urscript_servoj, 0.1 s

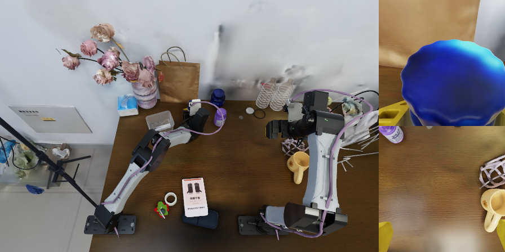R joints -12 78 97 -83 -6 -11, 275 -349 305, 44 1 -90, 1 -100 -1, 94. L joints -41 149 109 11 -42 -20, 561 -26 54, 93 9 -36, 9 -100 0, 57. Camera -141 16 977, 54 -2 -84, 0 -100 3
servoj([-0.2082, 1.3546, 1.6884, -1.4568, -0.1059, -0.1900]) # right
rq_move(0) # right
servoj([-0.7098, 2.5996, 1.9010, 0.1943, -0.7385, -0.3525]) # left
rq_move(101) # left

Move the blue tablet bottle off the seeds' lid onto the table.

servoj([-0.7104, 2.6207, 1.8969, 0.2292, -0.7666, -0.3593]) # left
rq_move(212) # left
